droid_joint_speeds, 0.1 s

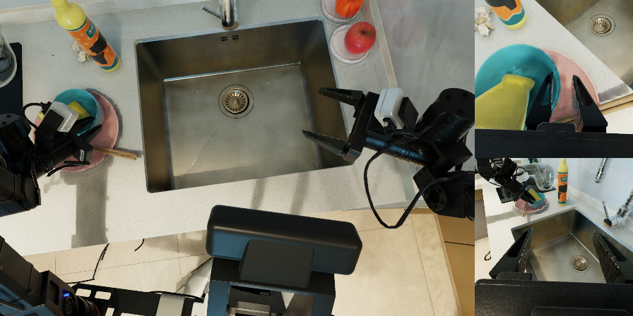R joints 19 95 -50 -47 55 -20, 384 -81 229, 26 96 -13, 96 -27 -6, 74. L joints 24 99 -21 -58 -41 30, 361 375 59, 72 -32 -61, -46 -88 -9, 19. Camera 205 33 716, 18 2 -98, 12 -99 0

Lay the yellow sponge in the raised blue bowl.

[0.00, 0.00, 0.00, 0.00, 0.00, 0.00, 0.19, 0.32, -0.67, -0.12, 0.88, -0.25, 0.14, 0.69]
